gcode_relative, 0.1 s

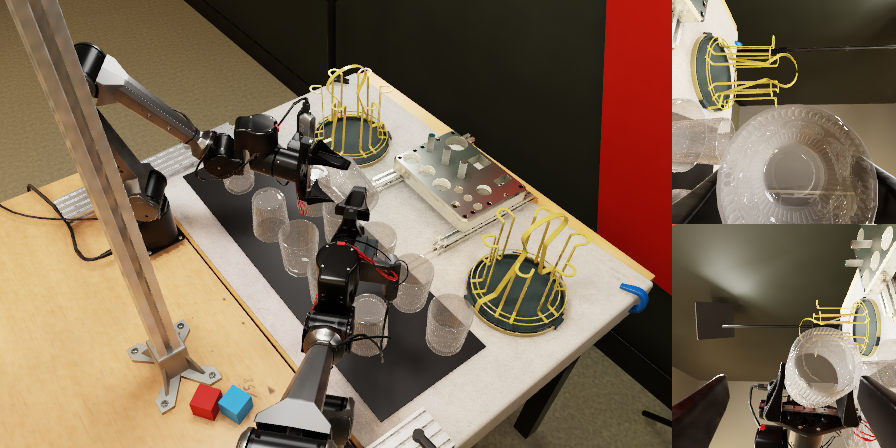R 233 -84 244, 77 64 2, 2 2 -100, 91. L 277 17 216, 54 -84 -6, 5 -4 100, 75. Camera -220 -611 969, 41 54 -74, 79 -61 0

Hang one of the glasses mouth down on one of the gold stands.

T1 G91 G1 X0.0 Y0.0 Z0.0 A0.0 B0.0 C0.0 S89.6
T2 G91 G1 X0.0 Y0.0 Z0.0 A0.0 B-0.1 C0.1 S34.6
